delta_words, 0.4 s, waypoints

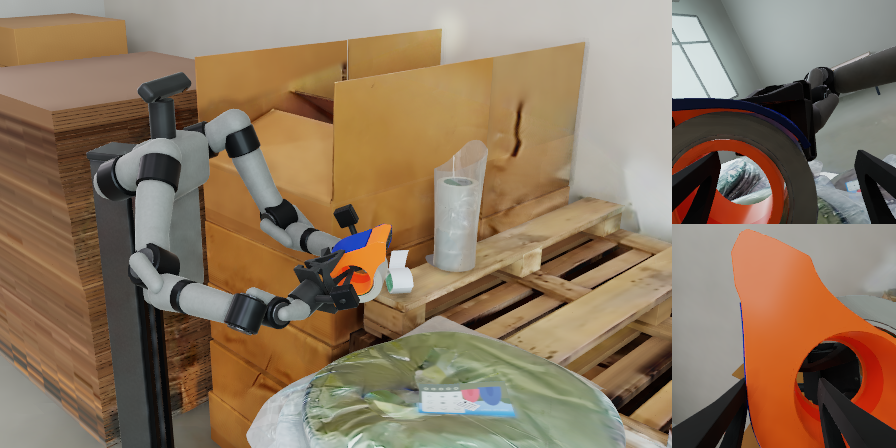R 16 603 1429, 64 -36 68, 40 91 11, 43. L 10 625 1504, -42 -25 -87, -86 42 29, 87. Camera 874, 0 34 94, 100 0 0

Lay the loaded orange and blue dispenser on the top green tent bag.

R right 0 close 43 L left 2 down 5 near 8 tipaway 0 open 2
